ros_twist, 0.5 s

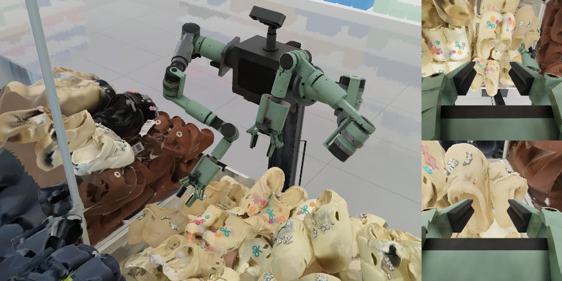R 508 14 984, 72 -15 -67, -18 -98 2, 56. L 388 289 1301, 19 -10 -98, 13 -98 13, 55. Camera 1489 1050 2248, -61 -55 -56, -67 74 0

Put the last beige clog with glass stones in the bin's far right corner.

right_twist: {linear: {x: -0.071, y: -0.035, z: 0.211}, angular: {x: 0.03, y: 0.19, z: 0.08}}
right_gripper: {position: 0.056}
left_twist: {linear: {x: 0.000, y: 0.000, z: 0.000}, angular: {x: 0.00, y: 0.00, z: 0.00}}
left_gripper: {position: 0.056}
